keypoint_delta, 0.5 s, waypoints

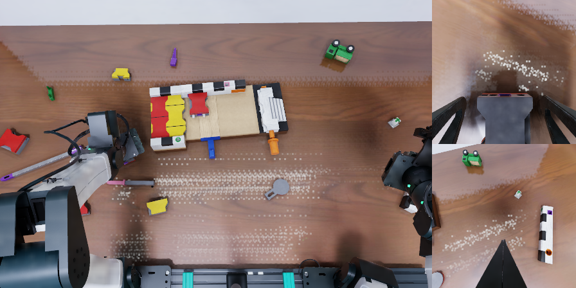R 367 589 191, 24 70 68, 94 0 -33, 0. L -286 776 290, -21 86 46, 92 1 40, 84. Camera 794, -2 93 35, 100 2 0

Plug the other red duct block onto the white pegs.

R500500500500499500500499500 L499500502437499471569502528
